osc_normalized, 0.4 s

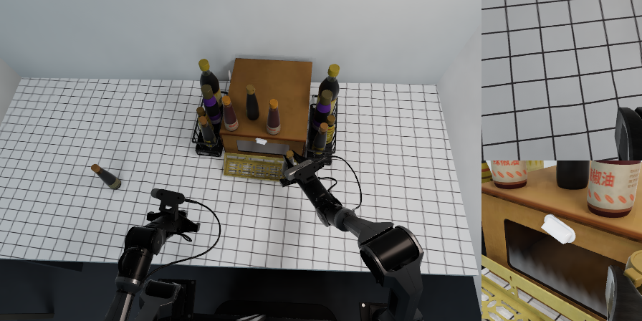R 434 -22 145, 83 53 -17, 54 -84 -1, 23. L 214 273 179, 52 -8 -85, -15 -99 0, 0. Camera -6 2 1029, 42 13 -90, 11 -99 -10

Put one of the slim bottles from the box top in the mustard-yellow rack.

[0.002, -0.002, -0.001, 0.000, 0.000, 0.000, 1.00, 0.000, 0.000, 0.000, 0.000, 0.000, 0.000, 1.00]
